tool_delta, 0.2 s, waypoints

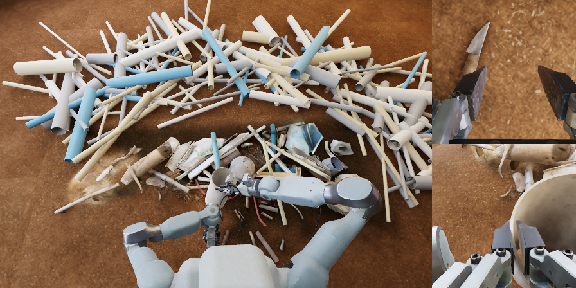R 14 1177 342, -77 62 17, 34 17 92, 8. L -12 1451 105, 0 94 -34, -100 1 4, 52. Camera 1576, 1 89 45, 100 -1 0

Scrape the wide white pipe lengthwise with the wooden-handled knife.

R509509496493506483492 L473456535492500518499
